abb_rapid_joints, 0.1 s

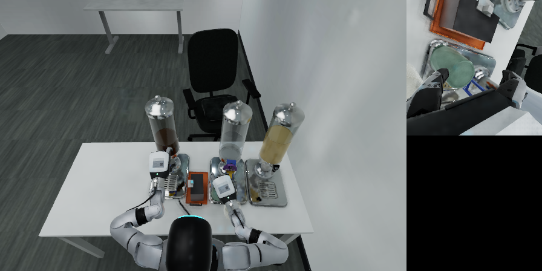R joints -16 -63 58 -33 -57 44 -13, 350 -84 179, 57 19 -80, 73 34 59, 88, tips 12 83 174, 11 192 177, -1 112 104, -22 117 102, -41 127 102. L joints -38 58 -49 -40 35 73 1, 419 133 296, 66 -36 -66, 74 15 66, 61, tips 13 97 166, 19 179 178, 17 112 102, 38 117 97, 57 126 94. Camera -128 -36 1108, 65 2 -76, 4 -100 0
T_ROB_R: MoveAbsJ [-16.0,-63.0,57.7,-32.7,-56.7,44.4,-12.5], vmax, fine, tool0;
T_ROB_R: g_MoveTo 88.5;
T_ROB_R: Set_thumb [12.0,83.0,173.6];
T_ROB_R: Set_index [11.4,192.5,177.3];
T_ROB_R: Set_middle [-1.2,111.7,104.2];
T_ROB_R: Set_ring [-21.9,117.5,102.0];
T_ROB_R: Set_little [-41.0,127.2,101.9];
T_ROB_L: MoveAbsJ [-38.1,58.0,-49.5,-39.7,35.5,72.8,0.6], vmax, fine, tool0;
T_ROB_L: g_MoveTo 61.2;
T_ROB_L: Set_thumb [13.4,96.7,166.4];
T_ROB_L: Set_index [19.1,178.8,178.4];
T_ROB_L: Set_middle [17.0,111.8,101.8];
T_ROB_L: Set_ring [37.8,116.8,96.7];
T_ROB_L: Set_little [57.1,125.7,93.6];

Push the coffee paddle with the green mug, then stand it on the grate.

T_ROB_R: MoveAbsJ [-30.7,-59.8,67.3,-36.2,-73.3,46.5,21.9], vmax, fine, tool0;
T_ROB_R: g_MoveTo 95.9;
T_ROB_R: Set_thumb [12.0,83.5,173.6];
T_ROB_R: Set_index [11.3,192.0,177.4];
T_ROB_L: g_MoveTo 66.1;
T_ROB_L: Set_thumb [13.4,96.9,166.4];
T_ROB_L: Set_index [19.2,178.0,178.4];
T_ROB_L: Set_little [57.0,125.7,93.4];
